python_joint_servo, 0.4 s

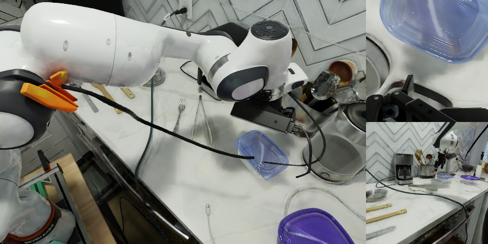R joints -18 21 0 -92 1 133 -39, 705 -237 125, 30 -10 -95, -30 94 -19, 95. Camera 237 -420 654, 38 51 -77, 80 -60 0
arm.servo_j([-0.320, 0.372, -0.005, -1.614, 0.021, 2.314, -0.681])
arm.gripper.move(0.095)

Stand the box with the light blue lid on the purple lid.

arm.servo_j([-0.105, 0.444, -0.064, -1.473, -0.492, 1.934, -0.833])
arm.gripper.move(0.094)
